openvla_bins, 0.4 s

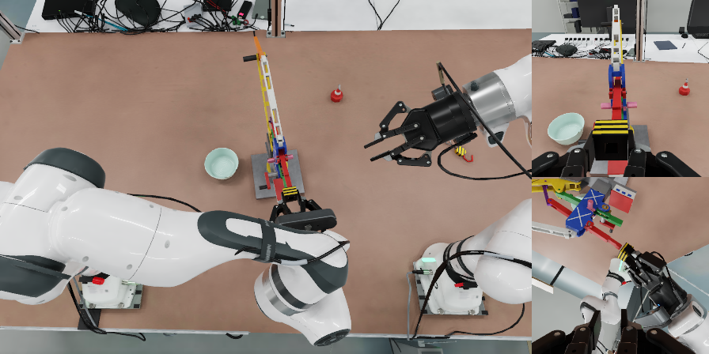R 216 -52 635, -79 38 49, 43 90 0, 26. L 63 50 809, -15 -66 74, 99 -15 7, 35. Camera 1060, -3 -38 -93

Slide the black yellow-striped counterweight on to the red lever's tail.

128 128 128 128 128 128 74 128 128 128 128 128 128 1
